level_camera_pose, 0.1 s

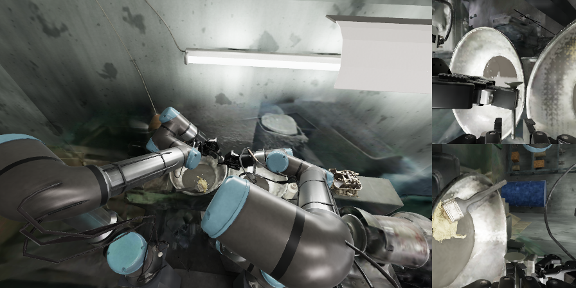R 39 680 521, -91 37 19, -37 -93 2, 6. L 22 666 554, 67 74 -4, -74 67 6, 27. Camera 847, 2 73 69, 100 -2 0
R510670380409537519463407502006 L505666389567574496426567506027

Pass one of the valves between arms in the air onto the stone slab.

R510670380409537519463407502000 L508670388567574495426567506027
